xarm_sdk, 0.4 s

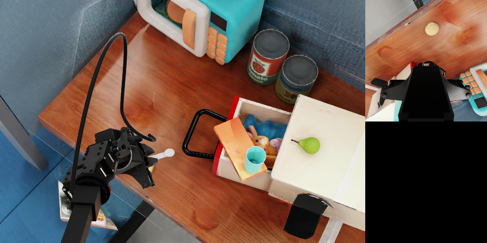R 211 92 138, 42 -6 -91, 45 88 15, 8. Camera 28 -131 915, 32 26 -91, 63 -77 0
arm.set_servo_cartesian([211.4, 92.3, 138.0, 170.6, 23.4, 148.9])
arm.set_gripper_position(132)

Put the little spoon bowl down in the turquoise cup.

arm.set_servo_cartesian([237.9, 58.9, 170.3, 167.0, 7.6, 140.9])
arm.set_gripper_position(22)
